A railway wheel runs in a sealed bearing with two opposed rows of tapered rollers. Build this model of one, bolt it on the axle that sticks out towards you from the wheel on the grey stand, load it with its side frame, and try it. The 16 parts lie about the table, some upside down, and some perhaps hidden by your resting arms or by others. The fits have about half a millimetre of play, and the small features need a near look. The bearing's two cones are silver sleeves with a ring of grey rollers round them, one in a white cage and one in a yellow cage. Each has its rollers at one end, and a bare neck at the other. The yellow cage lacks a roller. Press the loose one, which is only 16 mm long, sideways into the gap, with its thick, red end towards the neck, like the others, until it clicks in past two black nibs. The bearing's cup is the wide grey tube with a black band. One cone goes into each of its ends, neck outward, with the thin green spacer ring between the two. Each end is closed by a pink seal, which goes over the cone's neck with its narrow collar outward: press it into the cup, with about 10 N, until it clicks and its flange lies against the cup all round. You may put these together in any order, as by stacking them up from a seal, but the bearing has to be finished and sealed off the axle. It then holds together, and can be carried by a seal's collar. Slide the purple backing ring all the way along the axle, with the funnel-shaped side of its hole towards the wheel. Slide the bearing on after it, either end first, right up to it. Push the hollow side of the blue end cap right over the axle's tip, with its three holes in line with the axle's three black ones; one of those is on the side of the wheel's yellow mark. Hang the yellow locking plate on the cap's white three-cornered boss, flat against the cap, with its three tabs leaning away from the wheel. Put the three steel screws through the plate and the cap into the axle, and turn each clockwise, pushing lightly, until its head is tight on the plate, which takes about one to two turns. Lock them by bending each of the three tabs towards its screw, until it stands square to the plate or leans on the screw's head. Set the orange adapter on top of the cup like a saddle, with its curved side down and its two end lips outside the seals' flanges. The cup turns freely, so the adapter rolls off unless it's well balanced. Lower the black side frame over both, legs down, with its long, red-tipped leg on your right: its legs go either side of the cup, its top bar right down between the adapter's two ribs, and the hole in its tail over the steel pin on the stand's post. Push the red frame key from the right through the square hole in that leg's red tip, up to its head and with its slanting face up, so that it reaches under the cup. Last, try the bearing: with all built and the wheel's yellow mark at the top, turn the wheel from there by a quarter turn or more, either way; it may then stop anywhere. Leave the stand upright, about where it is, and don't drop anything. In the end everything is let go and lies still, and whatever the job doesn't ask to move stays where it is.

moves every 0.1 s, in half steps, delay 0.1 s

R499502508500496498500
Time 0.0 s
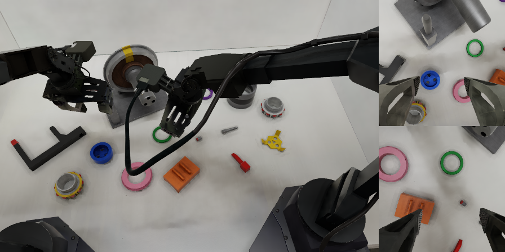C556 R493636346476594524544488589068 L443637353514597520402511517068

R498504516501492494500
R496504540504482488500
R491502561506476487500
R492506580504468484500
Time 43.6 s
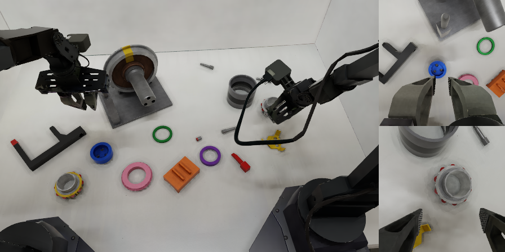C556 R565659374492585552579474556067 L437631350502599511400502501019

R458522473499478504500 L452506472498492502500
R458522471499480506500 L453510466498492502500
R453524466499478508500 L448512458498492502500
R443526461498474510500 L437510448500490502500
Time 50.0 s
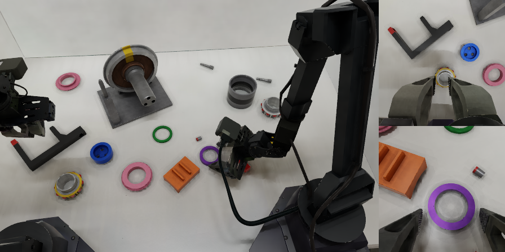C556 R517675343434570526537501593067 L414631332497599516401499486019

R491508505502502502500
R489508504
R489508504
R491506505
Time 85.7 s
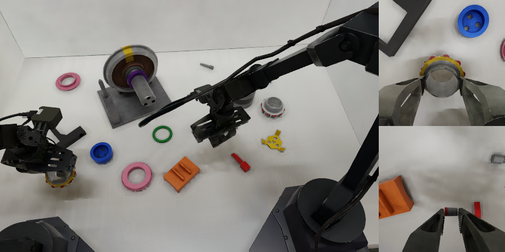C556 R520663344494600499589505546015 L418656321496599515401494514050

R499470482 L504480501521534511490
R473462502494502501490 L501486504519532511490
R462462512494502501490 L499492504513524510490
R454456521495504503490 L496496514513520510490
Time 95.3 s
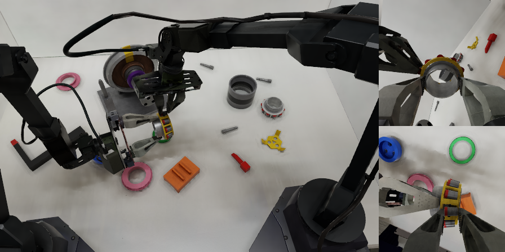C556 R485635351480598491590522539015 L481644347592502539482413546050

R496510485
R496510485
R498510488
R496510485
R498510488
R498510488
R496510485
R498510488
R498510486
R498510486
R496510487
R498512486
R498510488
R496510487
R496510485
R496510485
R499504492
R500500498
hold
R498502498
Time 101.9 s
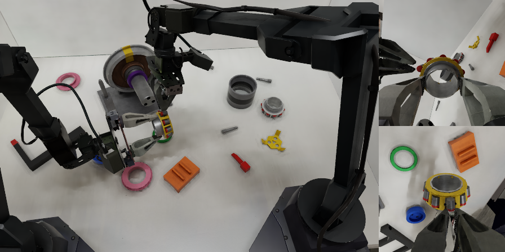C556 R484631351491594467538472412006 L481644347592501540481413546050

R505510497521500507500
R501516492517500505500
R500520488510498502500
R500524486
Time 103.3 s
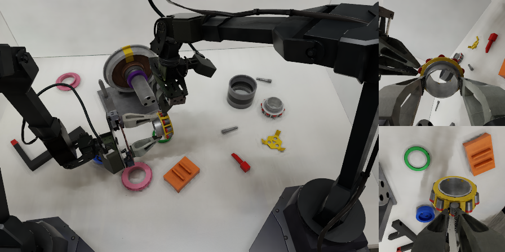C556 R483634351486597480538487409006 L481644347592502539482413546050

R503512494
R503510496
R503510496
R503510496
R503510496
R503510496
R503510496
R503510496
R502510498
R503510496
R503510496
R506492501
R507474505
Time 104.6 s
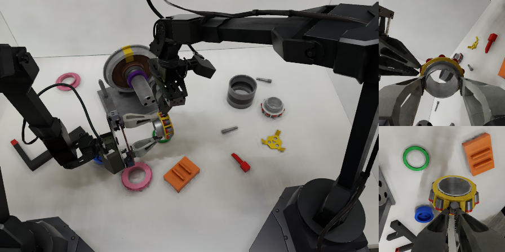C556 R483634351486597480539486409006 L481644347592502539482413546050

R511460508
R511446518
R507454521
R501460522505504507500 L503508496
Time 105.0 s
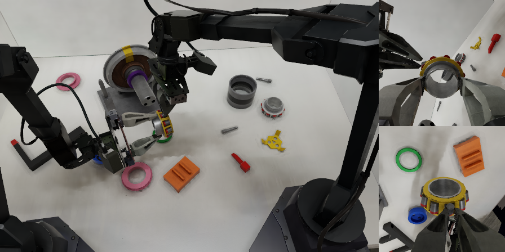C556 R485631349490597476540482410006 L480643347592500540480413545050

R497470520505504507500 L505508497
R497472518505504507500 L503504496
R497472518505504507500 L503504496
R495472517505504507500 L502502498
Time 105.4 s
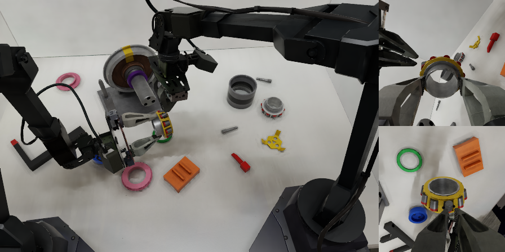C556 R485630350490597476540482410006 L481644347592501540481413546050

R498480514505504505500
R499486508
R499492504
R499496504
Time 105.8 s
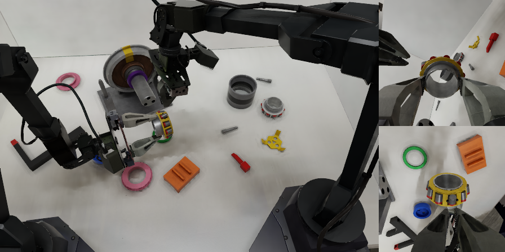C556 R485628351487597478540485409006 L481644347592501540481413546050

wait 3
R500502500
R500506498502500500500
R499512494510500503500
R500520488512500504500
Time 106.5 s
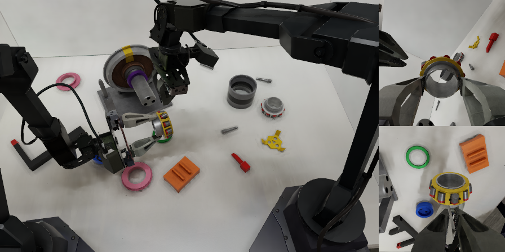C556 R485627353485597482539489408006 L481644347592501540481413546050

R501526482514500504500
R499532478514498504500
R499530478512498504500
R499528480508498503500
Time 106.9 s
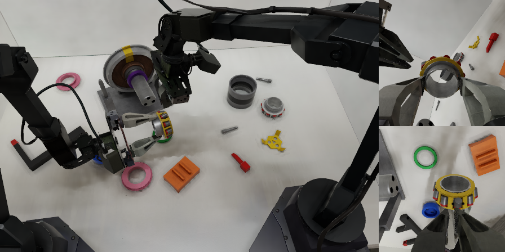C556 R485630351481598491538499407006 L481644347592501540481413546050

R501524482
R500522486
R502526486
R500526486
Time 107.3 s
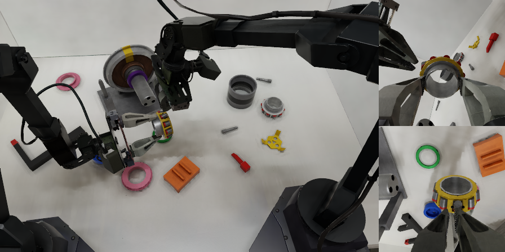C556 R484632351479598494537502407006 L481644347592501540481413546050

R500530484497496495500
R500530484497496495500
R503530482497496495500
R503530482495496493500
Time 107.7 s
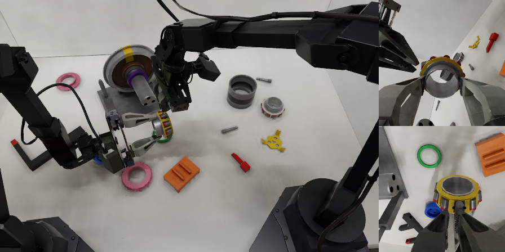C556 R484633351478597495537503407006 L481644347592501540481413546050

R502526484495496493500
R502526484495496493500
R504524488497496495500
R502522488497496495500
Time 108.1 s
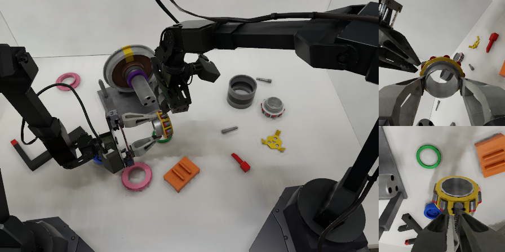C556 R484634351479598494538503407006 L481644347592501540481413546050

R502516488
R503512490
R501508494
R501508494
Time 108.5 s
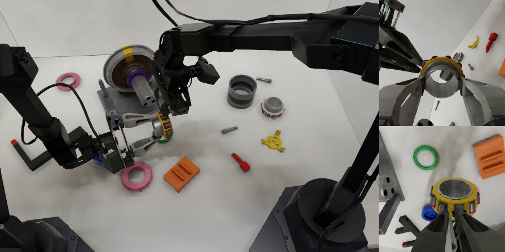C556 R484635350480598493538502408006 L481644347592502540482413546050

R501508496
R501508494
R501506494 L502496500
R501506496
R501506496
R499504496
R500504498 L500496500
R501504496
R501506496
R501504496
R499504496
R499504496
R501506496
R503496496
R505486497
R508472499
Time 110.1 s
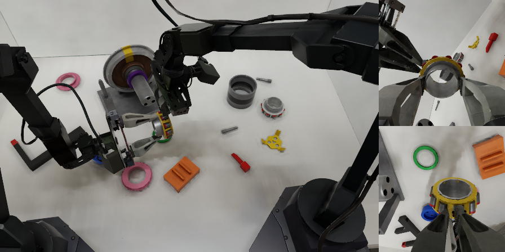C556 R484635350480598493539501408006 L481644347592501539481413546050

R510456502
R509452507 L498504502
R504448515503504505500 L498508502
R500456516505504507500 L500508502
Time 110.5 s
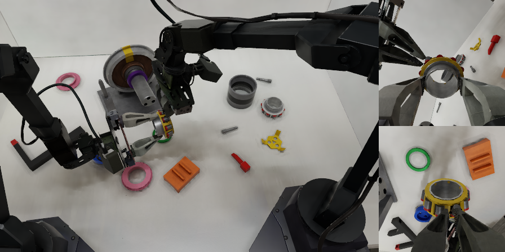C556 R486632347484598490541497409006 L481643347592500539480413545050

R497464518505504507500 L498508502
R495468517505504507500 L498504502
R495470519505504507500
R495470519507504507500
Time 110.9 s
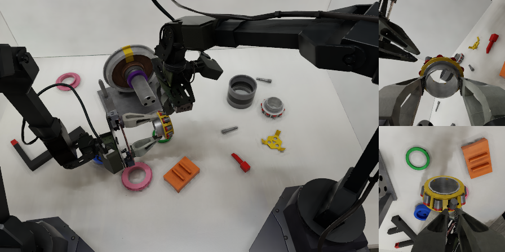C556 R486631347484598489541497409006 L481644347592501539481413546050

R495472519507504507500
R498478514505504505500
R500486510
R499494506
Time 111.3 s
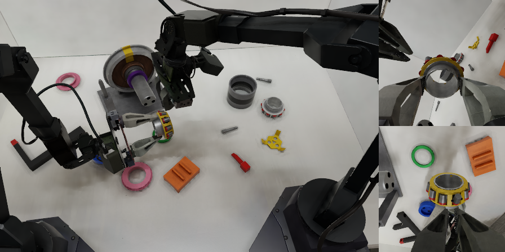C556 R486627349481598492540500408006 L481644347592501539482413546050

hold
hold
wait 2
R500504498502500500500
R500506498506500503500
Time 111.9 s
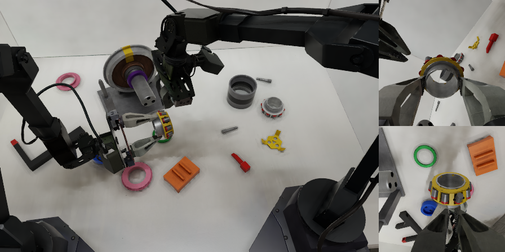C556 R486627350481598493539501408006 L481644347592501539482413546050

R501510492513500506500
R504518484517500507500
R504524476523498508500
R505528470527498510500
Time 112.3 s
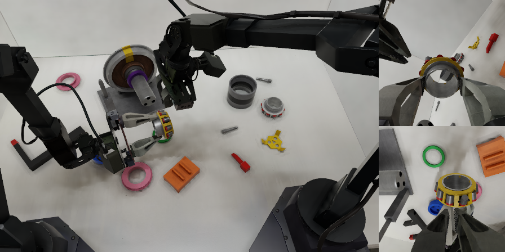C556 R486628350475597505537514408006 L481644347592501539482413546050

R504528474525498510500
R504530476523496508500
R503530480516496504500
R500528484510496502500
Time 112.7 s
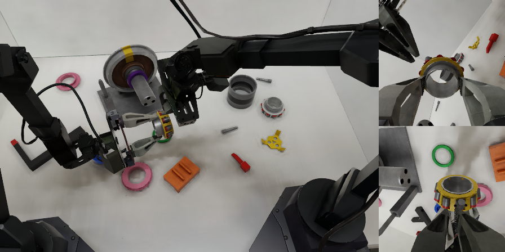C556 R486631348469593518535529411006 L481644347592501539482413546050

R500528488
R500528490
R502532488
R502536488497496495500
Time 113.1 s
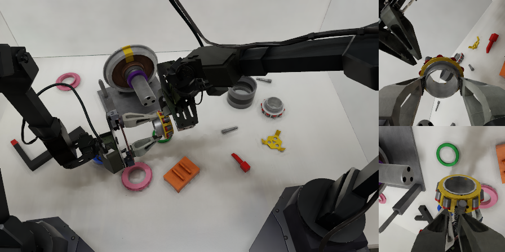C556 R485632348467592522534533412006 L481644347592501539482413546050

R504534488497496495500
R506532487497496493500
R506526489497496493500
R506524489497496493500
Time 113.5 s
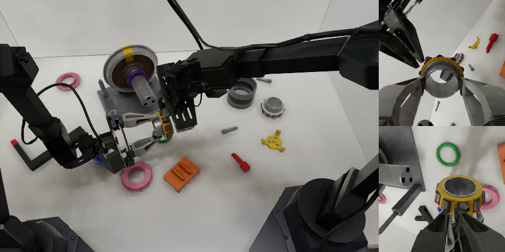C556 R484634348466592522534534412006 L481644347592501539482413546050

R506524487497496493500
R506524487497496493500
R504520488497496495500
R505516491
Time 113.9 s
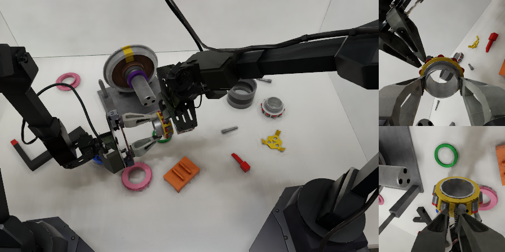C556 R485635348467592521535533412006 L481644347592502540482413546050

R505512495 L503498496
R503506496 L505498495
L505498495
R502504500 L505498497
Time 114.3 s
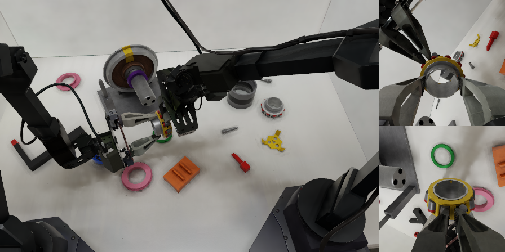C556 R485636347468593520536532412005 L480644348591502541481413546050

R502504500 L505498497
L505498495
L505498495
R502504500 L505498495
L505498497
R502504500 L503500496
L503500496
L505500497
R502504500 L503500496
R506494499 L503498496
R509484495 L503498496
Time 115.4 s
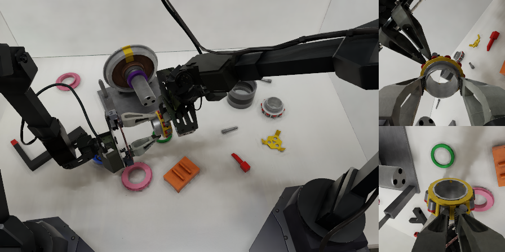C556 R485636347468593520536532412005 L480644348591501541481413546050

R513468494
R517454493 L497502504
R513452494 L490504511
R510456498 L486506514497494504490
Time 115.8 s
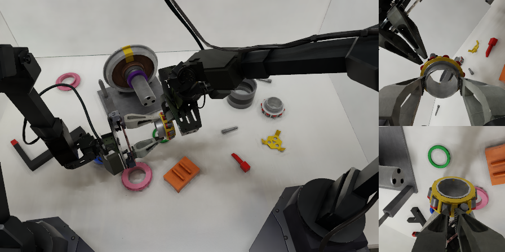C556 R487632345470593519537530412005 L482643346593500537481413546050

R504470501 L488506512497494504490
R499478504 L490504511
R497482506 L493504507
R497482506
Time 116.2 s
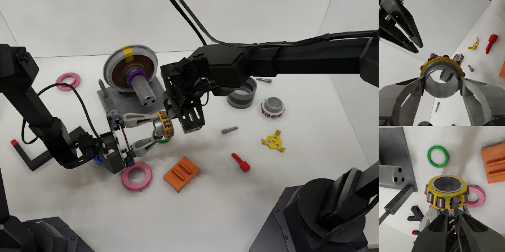C556 R489630344470594519537529412005 L481644347592501539482413546050

R497482506
R497482506
R497486506
R497488506
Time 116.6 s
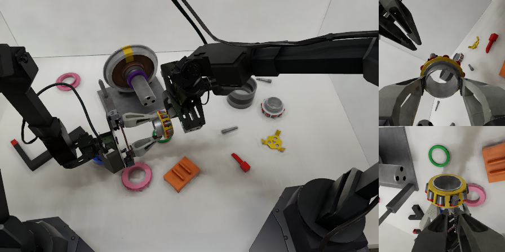C556 R489629344469593519537530412005 L481644347592502539482413546050

R497494504
R498494502
R498496502
R498496502
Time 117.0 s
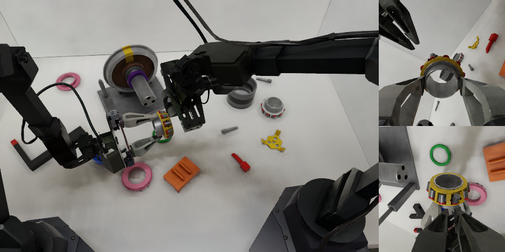C556 R488628344469593520537531412005 L481644347592502539482413546050

hold
hold
hold
hold
R502504500504502501495
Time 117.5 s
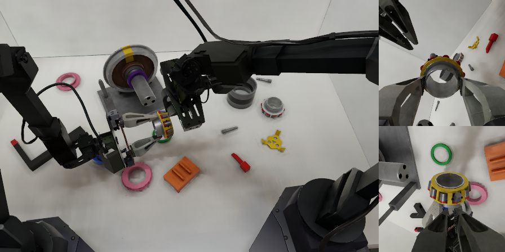C556 R488628345469593520537531412005 L481644347592502539482413546050

R504506501506502501495
R510514500514500504500
R517524494519500505500
R520528491523500508500
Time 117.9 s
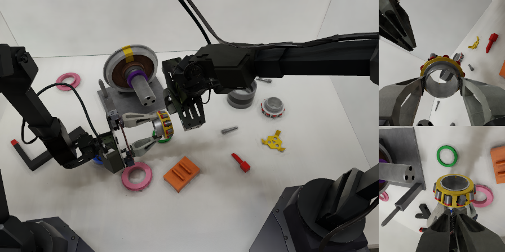C556 R489628346467591526534537414000 L481644347592502539482413546050

R518526489525498508500
R514524488519496505500
R512524488516494502500
R510526487514494502500
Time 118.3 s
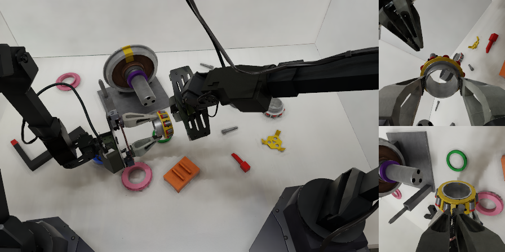C556 R491630346462584539530551419000 L481644347592502539482413546050

R508524487510494502500
R506522489506494499500
R505524491504494499500
R503524492
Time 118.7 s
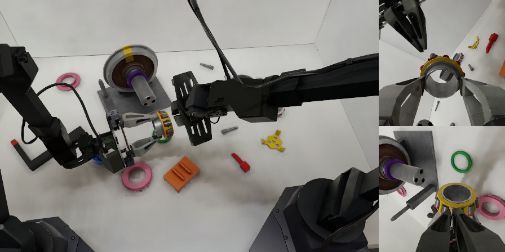C556 R491632346459580544529557423000 L481644347592502539482413546050

R503524490499496496500
R505524491497498493500
R508524489497498493500
R507520491497498495500
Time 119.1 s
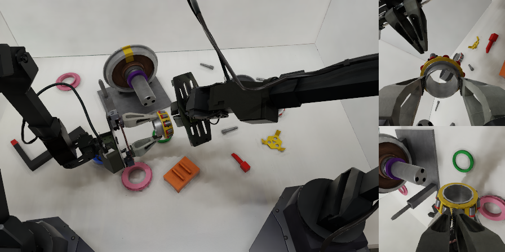C556 R491633347458579544529558424000 L481644347592502539482413546050

R508520489497498495500
R505518491499498494500
R507516493
R505510493
